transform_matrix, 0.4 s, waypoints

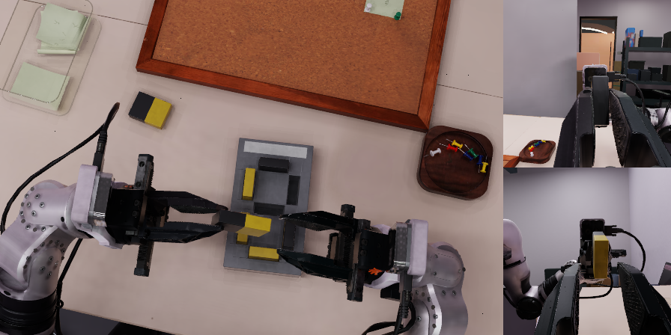R 234 -53 231, -6 88 48, 99 9 -4, 28. L 231 19 252, 12 -93 36, -99 -11 4, 12. Camera 143 -37 844, 23 5 -97, 23 -97 0
right matrix: 0.078 0.995 -0.064 0.234 -0.475 0.094 0.875 -0.053 0.877 -0.038 0.479 0.231; gripper: 0.028
left matrix: -0.007 -0.993 0.116 0.231 0.358 -0.110 -0.927 0.019 0.934 0.035 0.356 0.252; gripper: 0.012

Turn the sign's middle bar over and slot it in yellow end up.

right matrix: 0.077 0.995 -0.064 0.234 -0.481 0.094 0.871 -0.032 0.873 -0.036 0.486 0.240; gripper: 0.027
left matrix: -0.009 -0.994 0.104 0.228 0.371 -0.100 -0.923 0.018 0.929 0.030 0.369 0.255; gripper: 0.000
